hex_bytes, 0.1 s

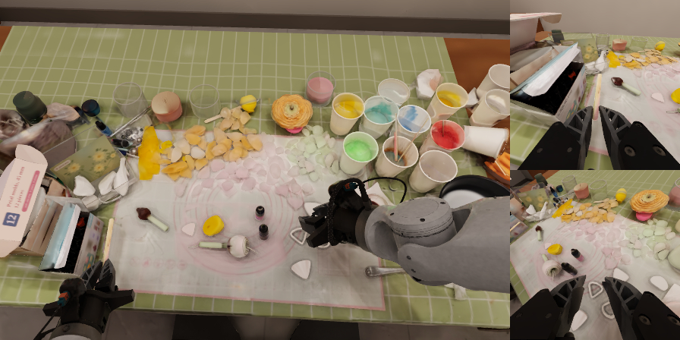R 112 652 211, -48 78 40, 80 21 56, 32. L -300 690 123, -12 58 81, 99 0 15, 8. Camera 748, 0 90 44, 100 0 0

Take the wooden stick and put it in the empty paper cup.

81883D77E8828A898A962800800800800800800FFF
